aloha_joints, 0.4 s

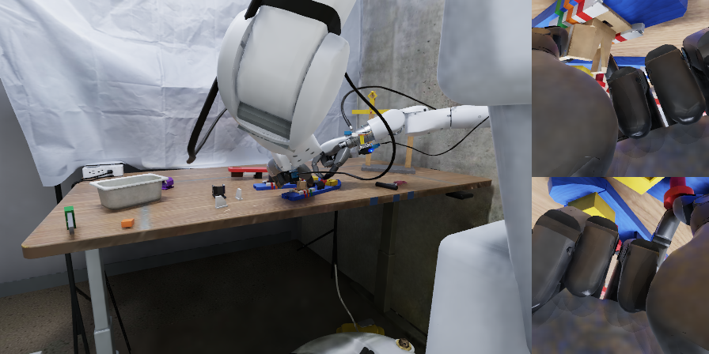R joints -49 -46 -34 -106 -35 11 23, 438 -17 41, -9 24 -97, -92 -40 -1, 0, tips -60 -160 214, -61 -166 213, -31 -144 124, -10 -148 122, 4 -150 111. L joints 79 41 26 -122 35 18 3, 402 77 35, 18 -58 -80, 96 30 0, 32, tips -51 141 226, -51 185 228, -23 143 133, -3 147 129, 11 154 117. Camera -321 512 228, 90 -39 -20, -40 -92 0
[1.372, 0.710, 0.450, -2.128, 0.616, 0.306, 0.052, 0.35, -0.051, 0.141, 0.226, -0.051, 0.185, 0.228, -0.023, 0.143, 0.133, -0.003, 0.147, 0.129, 0.011, 0.154, 0.117, -0.853, -0.808, -0.589, -1.855, -0.612, 0.199, 0.398, 0.00, -0.060, -0.160, 0.214, -0.061, -0.166, 0.213, -0.031, -0.144, 0.124, -0.010, -0.148, 0.122, 0.004, -0.150, 0.111]

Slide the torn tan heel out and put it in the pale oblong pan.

[1.466, 0.792, 0.336, -2.129, 0.543, 0.221, 0.094, 0.00, -0.051, 0.141, 0.226, -0.051, 0.185, 0.228, -0.023, 0.143, 0.133, -0.003, 0.147, 0.129, 0.011, 0.154, 0.117, -0.854, -0.808, -0.591, -1.855, -0.612, 0.197, 0.402, 0.00, -0.060, -0.160, 0.214, -0.061, -0.165, 0.213, -0.031, -0.144, 0.124, -0.010, -0.148, 0.122, 0.004, -0.150, 0.111]
